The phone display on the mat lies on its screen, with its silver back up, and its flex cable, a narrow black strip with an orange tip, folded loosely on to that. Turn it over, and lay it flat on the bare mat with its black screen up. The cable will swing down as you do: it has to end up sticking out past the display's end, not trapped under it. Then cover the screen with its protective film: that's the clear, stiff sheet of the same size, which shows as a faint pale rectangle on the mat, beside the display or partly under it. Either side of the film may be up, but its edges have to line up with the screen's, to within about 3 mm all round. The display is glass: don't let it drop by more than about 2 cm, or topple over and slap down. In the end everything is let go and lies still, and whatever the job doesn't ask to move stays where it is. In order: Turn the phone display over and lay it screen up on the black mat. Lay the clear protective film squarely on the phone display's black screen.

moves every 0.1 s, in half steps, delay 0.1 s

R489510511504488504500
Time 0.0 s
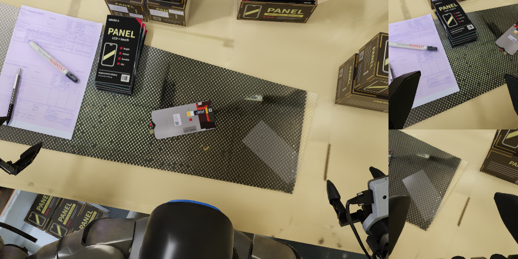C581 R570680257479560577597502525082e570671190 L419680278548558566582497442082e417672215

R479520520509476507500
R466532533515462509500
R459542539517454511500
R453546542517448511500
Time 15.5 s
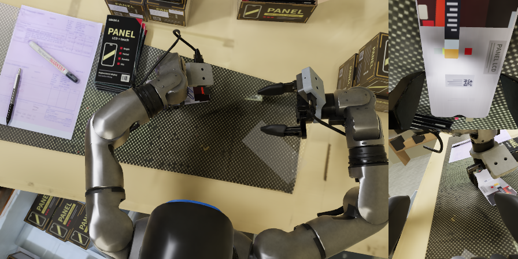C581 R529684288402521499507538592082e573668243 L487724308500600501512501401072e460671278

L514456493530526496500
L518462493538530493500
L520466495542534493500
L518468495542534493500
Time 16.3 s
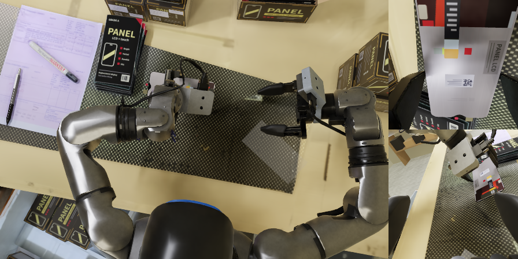C581 R529684288402521499507538592082e573668243 L489714306511592538480540410072e448669276

L520464495544534493500
L516466495544534493500
L516470493544536493500
L517470491544536493500
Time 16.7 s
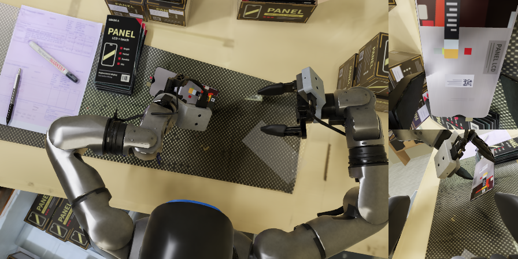C581 R529684288402521499507538592082e573668243 L491710305523579556467561428072e442670273

L519468491544536493500
Re500488500 L519470491544536493500
Re500488500 L517470489542536495500
L519470487542536495500
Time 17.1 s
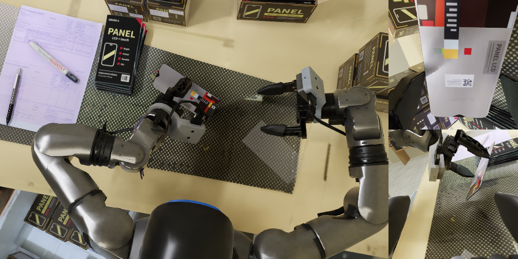C581 R529684288402522499507537593082e573668243 L493706304538563568457577453072e436669270

R502504500 L519472487542536495500
L517474487542536493500
L517474485542536493500
L517472483542536493500
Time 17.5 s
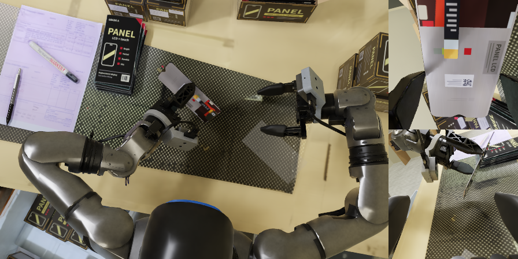C581 R529684288402521499507538592082e573667243 L495701302554544572453586482072e432668266

L517472485542536495500
L515472485542536495500
L515474485542536495500e482508477
L515476485542534495500e485510481
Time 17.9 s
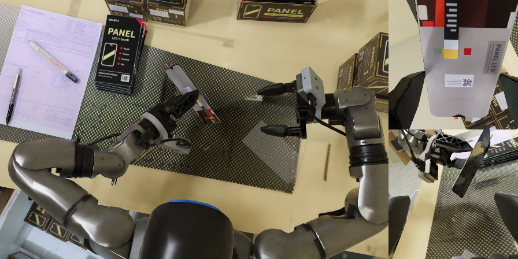C581 R529684288402521499507538592082e573667243 L497697300570525567456589513072e428668262

L515470487544534495500
L515462489548534494500
R490502501 L511470487544534495500
R482504499 L511476485542534495500
